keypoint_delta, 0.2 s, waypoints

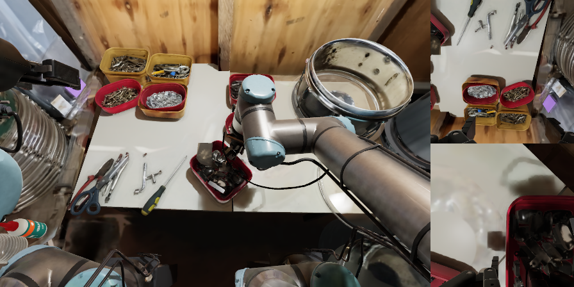R 85 682 309, -5 100 -4, -76 -7 -65, 31. L -304 340 298, 0 88 48, -100 0 -1, 87. Camera 762, 2 89 45, 100 -2 0

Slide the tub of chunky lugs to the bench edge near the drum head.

R500509500497500497503501503
